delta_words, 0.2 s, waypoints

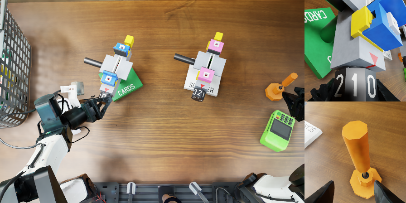R 443 789 279, -34 55 76, 93 9 36, 46. L -168 807 264, 66 40 63, 65 -73 -23, 40. Camera 906, -1 95 30, 100 1 0

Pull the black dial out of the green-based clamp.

R right 11 up 20 near 2 tipaway 3 ccw 1 tipright 4 open 1 L right 0 tipaway 1 close 16
